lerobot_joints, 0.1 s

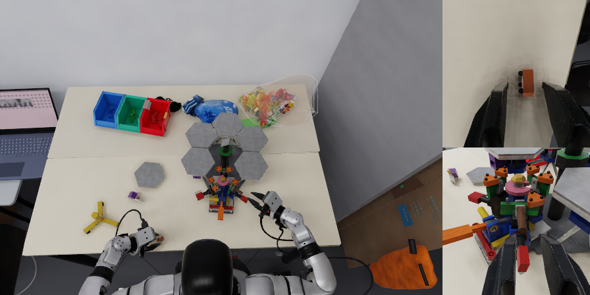R joints -5 -78 4 -16 67 8 32, 296 -144 150, 59 76 -28, 79 -61 1, 19. L joints 26 80 6 -16 -35 1 -52, 174 198 25, 26 -64 -72, -93 -37 -1, 30. Camera -16 -21 1102, 47 -2 -88, -1 -100 1
{"right_j1.pos": -4.9, "right_j2.pos": -78.1, "right_j3.pos": 4.2, "right_j4.pos": -15.6, "right_j5.pos": 66.9, "right_j6.pos": 8.4, "right_j7.pos": 32.3, "right_grip.pos": 24, "left_j1.pos": 25.8, "left_j2.pos": 79.5, "left_j3.pos": 6.0, "left_j4.pos": -15.9, "left_j5.pos": -35.2, "left_j6.pos": 1.0, "left_j7.pos": -52.4, "left_grip.pos": 37}

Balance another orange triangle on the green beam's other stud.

{"right_j1.pos": -4.9, "right_j2.pos": -78.1, "right_j3.pos": 4.2, "right_j4.pos": -15.6, "right_j5.pos": 66.9, "right_j6.pos": 8.4, "right_j7.pos": 32.3, "right_grip.pos": 23, "left_j1.pos": 24.3, "left_j2.pos": 79.3, "left_j3.pos": 4.1, "left_j4.pos": -16.2, "left_j5.pos": -34.6, "left_j6.pos": 1.6, "left_j7.pos": -51.9, "left_grip.pos": 31}
